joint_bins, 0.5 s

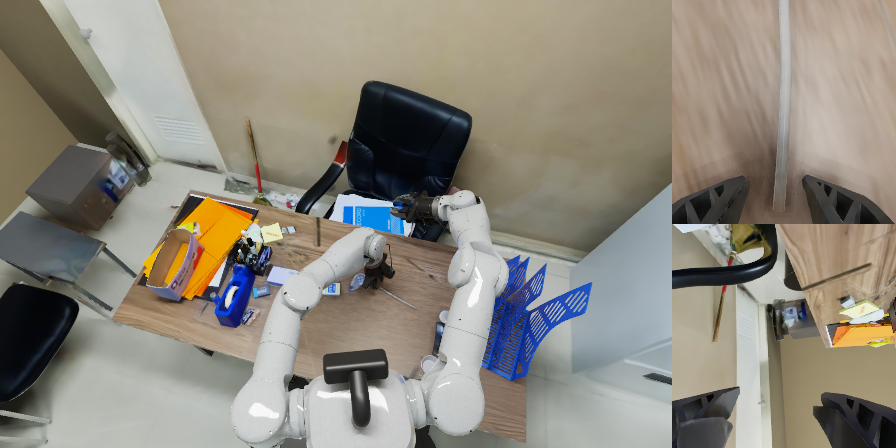R joints -160 65 92 -48 -37 12 -64, 649 -210 233, 48 74 -48, -81 58 9, 47. L joints 6 -102 25 -39 -32 6 -68, 444 -142 24, -15 -20 -97, -79 61 0, 30. Camera -91 33 1284, 54 -3 -84, -8 -100 -2

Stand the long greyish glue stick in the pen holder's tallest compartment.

128 128 128 128 128 128 128 156 132 125 129 133 129 126 129 102
